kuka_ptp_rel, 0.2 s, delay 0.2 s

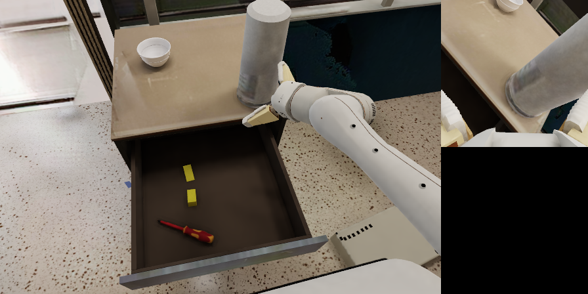R joints -16 13 30 79 9 27 -50, 654 -175 155, 84 32 -44, 53 -67 51, 171. Camera 152 48 669, 56 -13 -82, -23 -97 0

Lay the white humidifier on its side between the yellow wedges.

PTP_REL {A1 -2.21, A2 2.71, A3 -0.13, A4 -6.10, A5 6.24, A6 2.46, A7 0.25}
GRIP(171.8)
